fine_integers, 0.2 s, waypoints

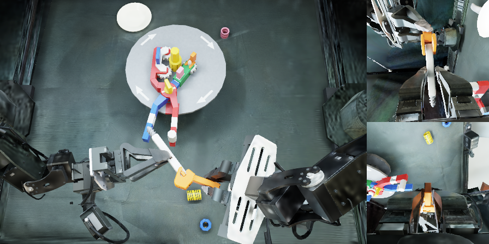R -188 -62 241, 16 47 -87, -95 32 0, 10. L -144 12 241, 14 -99 -1, 0 1 -100, 12. Camera -263 -23 776, 33 1 -95, 2 -100 0
-18818,-6217,24099,-15725,21835,4126,972,-14375,1154,24080,-1412,21576,-21394,1247

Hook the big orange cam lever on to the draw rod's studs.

-18845,-6216,24051,-15602,21967,4156,0,-15512,1480,24104,-3971,20220,-20101,0
